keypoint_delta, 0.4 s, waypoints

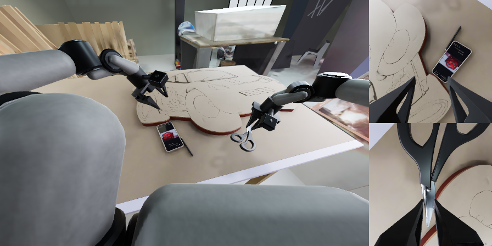R 282 367 335, -29 96 -3, -84 -24 49, 19. L -87 267 374, 54 84 5, -45 33 -83, 59. Base. Camera 442, 1 72 69, 100 -1 0

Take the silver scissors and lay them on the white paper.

R475485523391452511431448494 L507505487557473520544434516
